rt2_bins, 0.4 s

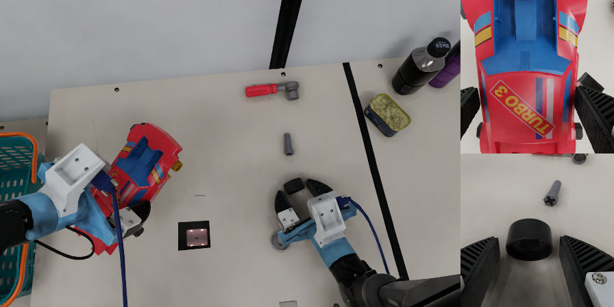R 310 -202 23, 86 23 -47, 26 -97 0, 60. L 321 136 174, 38 -42 -82, -74 -67 0, 94. Camera 169 -44 723, 33 -3 -94, -11 -99 -1

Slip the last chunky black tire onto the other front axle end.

0 126 127 128 128 128 128 94 128 128 128 128 128 128 113
